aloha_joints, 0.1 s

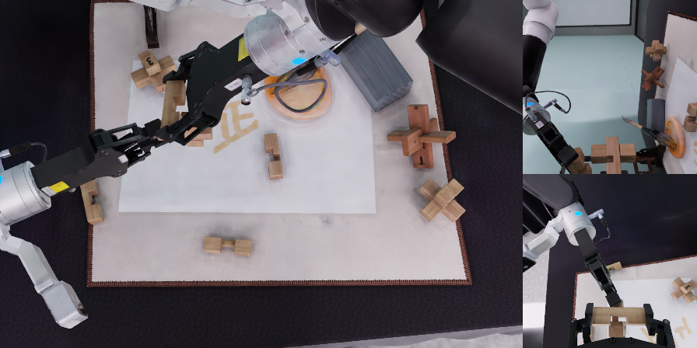R joints 80 26 -78 -83 59 46 43, 427 92 239, -7 72 -69, 98 -6 -17, 61. L joints -55 66 94 -91 40 -25 42, 414 124 185, 39 -92 0, 1 0 -100, 17. Camera 143 -5 860, 31 1 -95, -3 -100 -2
[-0.954, 1.155, 1.642, -1.591, 0.701, -0.437, 0.727, 0.25, 1.398, 0.448, -1.366, -1.454, 1.023, 0.796, 0.755, 0.86]

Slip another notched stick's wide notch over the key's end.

[-0.954, 1.155, 1.642, -1.590, 0.701, -0.437, 0.727, 0.00, 1.385, 0.452, -1.367, -1.460, 1.022, 0.793, 0.746, 0.28]
